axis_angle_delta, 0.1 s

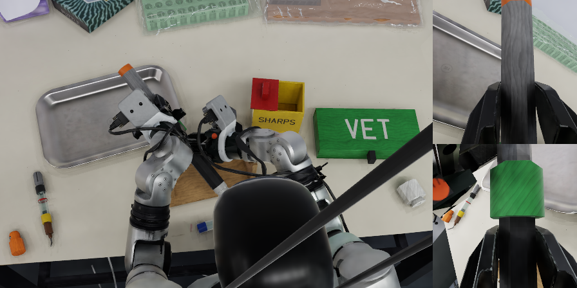R 348 92 107, 36 86 -37, 65 -51 -56, 27. L 417 144 149, 90 20 -38, 37 -82 44, 27. Camera -104 74 908, 48 -5 -87, -11 -99 0

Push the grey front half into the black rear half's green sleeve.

right position: 0.1 0.0 0.0; rotation: -0.66 -0.29 0.69 0.2; gripper: 0.0
left position: 0.0 0.0 0.0; rotation: -0.22 0.02 -0.98 0.2; gripper: 4.0
